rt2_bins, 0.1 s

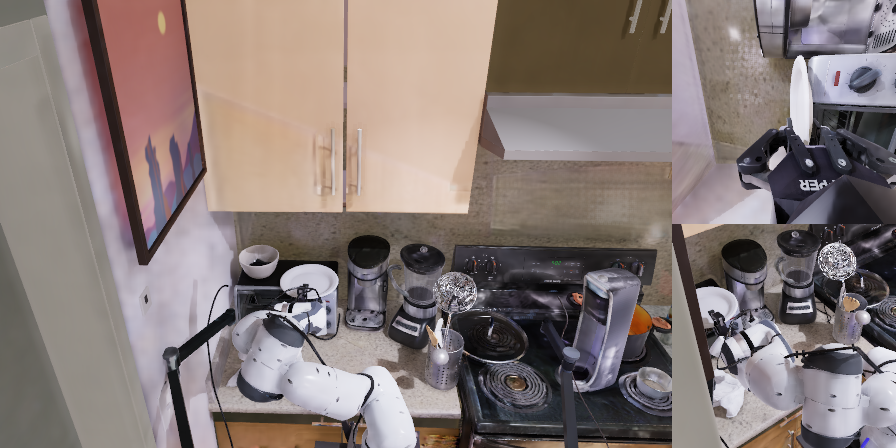R 611 289 226, 100 -5 -1, -1 0 -100, 32. Camera -934 46 1397, 87 7 -49, 8 -100 0

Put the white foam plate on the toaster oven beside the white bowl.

0 128 128 128 127 128 128 112
